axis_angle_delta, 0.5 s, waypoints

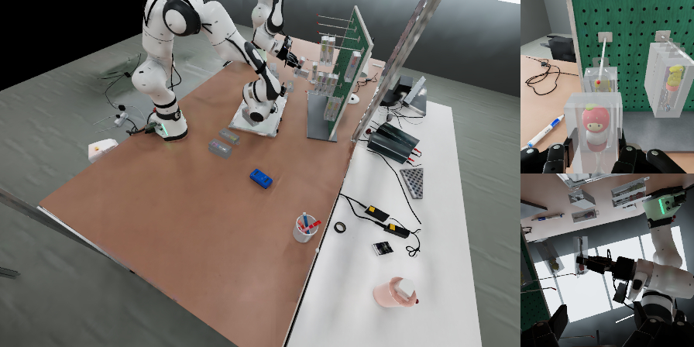R 430 -82 251, -16 99 2, -97 -16 20, 76. L 448 247 215, 84 31 -44, 33 -94 -3, 46. Camera 851 -1152 876, -24 55 -80, 88 47 6

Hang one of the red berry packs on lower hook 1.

right position: 0.0 0.0 0.0; rotation: 0.18 0.84 0.52 0.1; gripper: 7.6
left position: 0.2 -0.1 -0.1; rotation: -0.97 -0.16 0.18 0.2; gripper: 0.6
